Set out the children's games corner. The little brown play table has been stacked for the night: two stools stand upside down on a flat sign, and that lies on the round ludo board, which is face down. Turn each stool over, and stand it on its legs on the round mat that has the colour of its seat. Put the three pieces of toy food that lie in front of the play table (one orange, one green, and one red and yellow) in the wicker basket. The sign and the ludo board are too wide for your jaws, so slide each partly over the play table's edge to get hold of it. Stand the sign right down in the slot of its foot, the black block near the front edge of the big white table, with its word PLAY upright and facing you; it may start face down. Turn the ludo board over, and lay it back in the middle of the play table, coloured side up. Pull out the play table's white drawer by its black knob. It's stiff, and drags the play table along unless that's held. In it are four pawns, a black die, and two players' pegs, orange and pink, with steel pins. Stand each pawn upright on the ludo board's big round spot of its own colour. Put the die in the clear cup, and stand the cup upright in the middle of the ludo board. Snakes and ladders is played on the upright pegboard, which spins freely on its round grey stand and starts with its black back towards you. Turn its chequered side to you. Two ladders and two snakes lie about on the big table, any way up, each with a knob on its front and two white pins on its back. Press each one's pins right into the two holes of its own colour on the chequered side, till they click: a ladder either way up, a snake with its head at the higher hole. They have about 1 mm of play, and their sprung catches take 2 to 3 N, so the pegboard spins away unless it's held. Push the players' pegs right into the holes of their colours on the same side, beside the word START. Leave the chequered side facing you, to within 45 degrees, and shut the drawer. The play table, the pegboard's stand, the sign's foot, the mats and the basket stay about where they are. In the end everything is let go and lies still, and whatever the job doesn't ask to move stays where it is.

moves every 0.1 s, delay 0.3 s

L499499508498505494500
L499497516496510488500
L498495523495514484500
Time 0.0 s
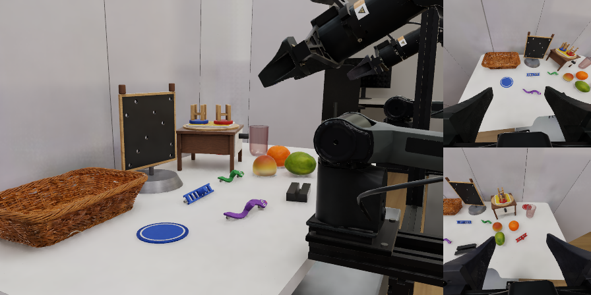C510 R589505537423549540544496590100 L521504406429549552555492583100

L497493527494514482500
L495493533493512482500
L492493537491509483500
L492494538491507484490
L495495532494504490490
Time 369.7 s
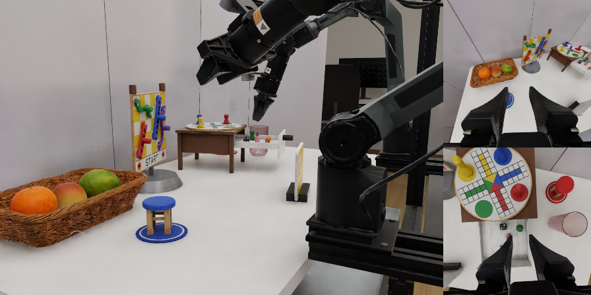C510 R525539560467594510526499596031 L494505425438554557568501573039

R493521502
R496514501
R498509501
R499505500
R500505500
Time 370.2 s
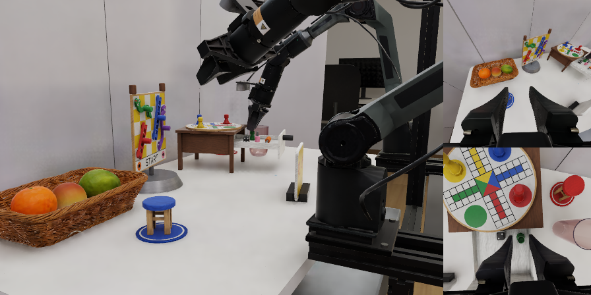C510 R521546561466594509526500597031 L494505425438554557568501573039

R500505500500499499495
R500505500500499499495
R500504500500499499492
R500503500500499500492
R500501500500500500492
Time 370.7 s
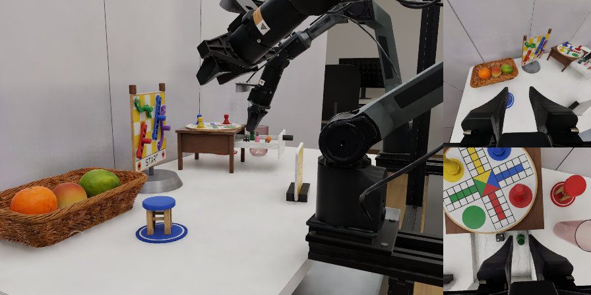C510 R521547561466594509526500597028 L494505425438554557568501573039

R500500501500500500492
R501501500500500500492
R501500500500500500494
R500500500500500500495
R501501500500500499495
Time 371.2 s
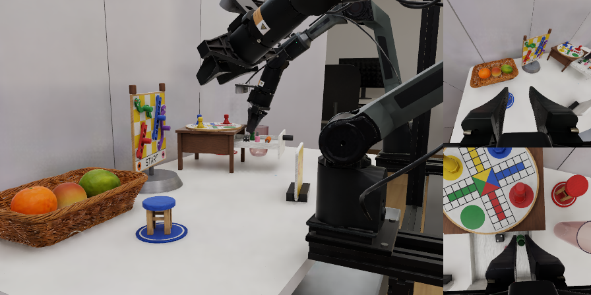C510 R521548561466594509525499597014 L494505425438554557568501573039

R502501499500500499495
R502501499
R502501499
R502501500
hold
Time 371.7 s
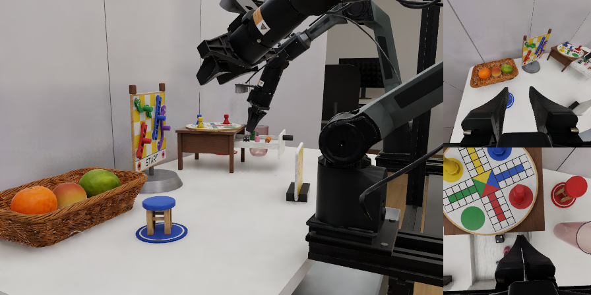C510 R520548561465593509525500597000 L494505425438554557568501573039

R502488499
R502476499
R501464500
R498456502
R498467502
R498480501
R499490501
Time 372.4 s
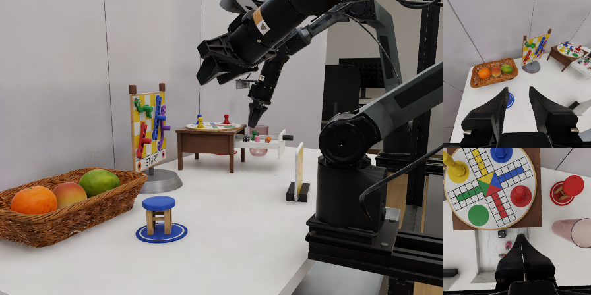C510 R521542561468594508525500597000 L494505425438554557568501573039

R498492502
R497492502
R497492502
R498493501
R498495501
